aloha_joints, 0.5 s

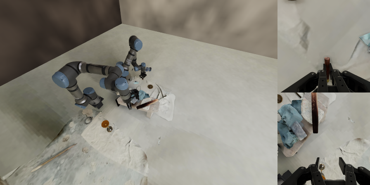R joints -77 -99 -75 -92 93 -37, 588 -283 510, 6 7 -100, 77 -64 0, 53. L joints -32 -122 -146 -2 90 104, 290 516 13, 0 -1 -100, -72 -69 1, 11. Camera 865 -590 1245, -31 52 -80, 86 51 0
[-0.552, -2.123, -2.552, -0.039, 1.571, 1.818, 0.12, -1.337, -1.727, -1.317, -1.598, 1.622, -0.644, 0.61]

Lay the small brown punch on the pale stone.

[-0.629, -1.693, -2.515, -0.501, 1.577, 1.900, 0.00, -1.337, -1.727, -1.317, -1.598, 1.622, -0.644, 0.61]
